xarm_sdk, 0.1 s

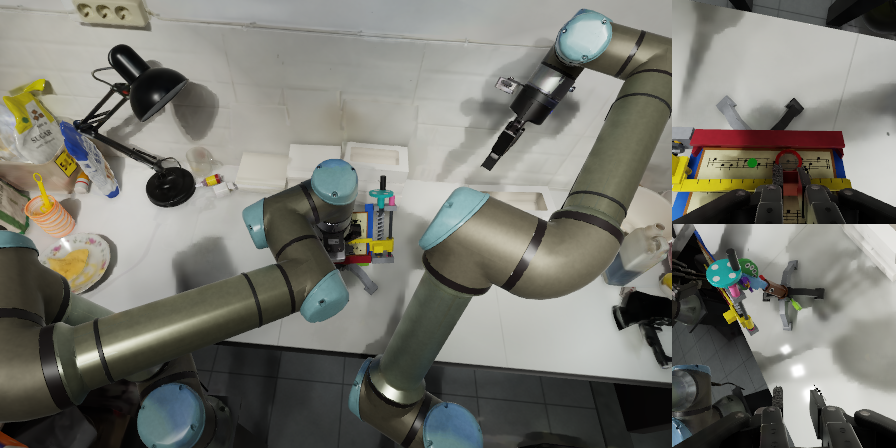R 535 -360 399, -38 39 -84, 71 -46 -54, 24. L 380 -10 264, 21 4 -98, -13 99 1, 14. Camera -96 -38 1053, 56 2 -83, 6 -100 2
right.set_servo_cartesian([534.7, -359.9, 398.8, -147.3, -6.0, 53.3])
right.set_gripper_position(233)
left.set_servo_cartesian([379.5, -10.3, 264.2, 179.5, 12.2, -172.4])
left.set_gripper_position(136)

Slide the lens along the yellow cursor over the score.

right.set_servo_cartesian([534.7, -359.9, 398.8, -147.4, -6.0, 53.4])
right.set_gripper_position(228)
left.set_servo_cartesian([380.9, -19.2, 265.3, 179.5, 12.3, -172.4])
left.set_gripper_position(4)
